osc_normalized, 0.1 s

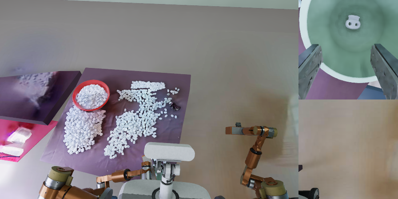R 427 -465 163, 29 -1 -96, -1 -100 0, 84. L 160 47 99, 0 -11 -99, -94 -33 4, 36. Camera 6 54 1358, 46 3 -89, 6 -100 0

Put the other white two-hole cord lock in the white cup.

[0.000, 0.000, 0.000, 0.000, 0.000, 0.000, -0.99, 0.008, 0.142, -0.034, -0.003, 0.020, 0.208, 0.15]
